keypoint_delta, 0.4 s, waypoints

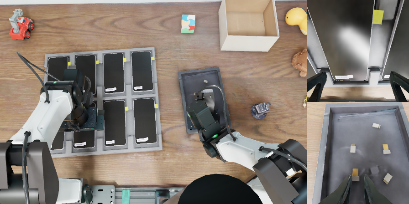R 149 860 277, 0 72 70, 100 -3 3, 19. L -236 829 200, 0 99 -12, 100 1 5, 92. Camera 885, -2 94 33, 100 2 0

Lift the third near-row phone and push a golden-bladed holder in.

R499501501490499498499500499 L578498510506501505497501501
